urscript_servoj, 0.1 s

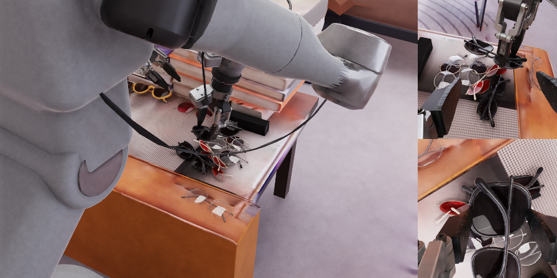R joints -6 62 -53 82 -19 12 -70, 401 -6 118, -11 25 -96, 42 89 18, 54. L joints 41 -46 3 -81 -25 17 69, 429 114 203, 3 -83 -56, -94 -21 26, 72. Camera -392 -536 864, 65 43 -63, 55 -83 1
servoj([-0.1096, 1.0864, -0.9261, 1.4396, -0.3333, 0.2160, -1.2163]) # right
rq_move(117) # right
servoj([0.7239, -0.7941, 0.0557, -1.4105, -0.4278, 0.2922, 1.1974]) # left
rq_move(73) # left

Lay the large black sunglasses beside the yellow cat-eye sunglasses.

servoj([-0.1313, 1.0058, -0.8458, 1.4094, -0.1276, 0.2623, -1.1758]) # right
rq_move(158) # right
servoj([0.8044, -0.8507, 0.0157, -1.3304, -0.4930, -0.0103, 1.2466]) # left
rq_move(76) # left
